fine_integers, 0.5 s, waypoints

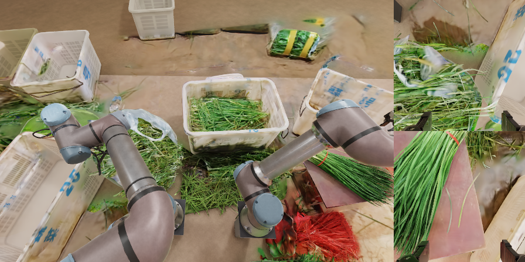R 400 -879 550, 0 0 -100, 100 0 0, 88. L 231 558 639, 13 16 -98, -16 98 14, 87. Camera -174 49 1438, 54 3 -84, 3 -100 -1
39977,-87944,54978,-22182,-22241,70,8760,23136,55819,63916,-2314,29863,2247,8744

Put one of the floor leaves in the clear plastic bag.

39975,-87938,54969,-22197,-22208,58,8760,1719,61443,53215,-3900,31114,313,8749
